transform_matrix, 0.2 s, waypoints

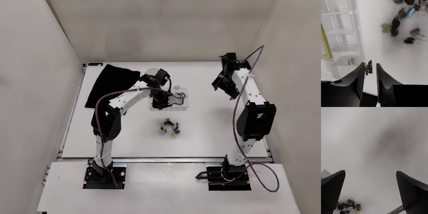R 388 -316 166, 29 -29 -91, -70 -71 1, 86. L 338 21 116, 8 -40 -91, -99 10 -14, 20. Camera -183 23 954, 52 1 -85, 0 -100 -1
right matrix: 0.654 -0.699 0.289 0.388 -0.636 -0.715 -0.292 -0.316 0.411 0.007 -0.912 0.166; gripper: 0.086
left matrix: -0.150 -0.985 0.083 0.338 -0.910 0.104 -0.402 0.021 0.388 -0.136 -0.912 0.116; gripper: 0.020

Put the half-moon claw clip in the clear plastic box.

right matrix: 0.654 -0.699 0.289 0.388 -0.635 -0.715 -0.292 -0.316 0.411 0.007 -0.912 0.166
left matrix: -0.090 -0.977 0.195 0.387 -0.914 0.003 -0.406 0.033 0.396 -0.215 -0.893 0.120; gripper: 0.013
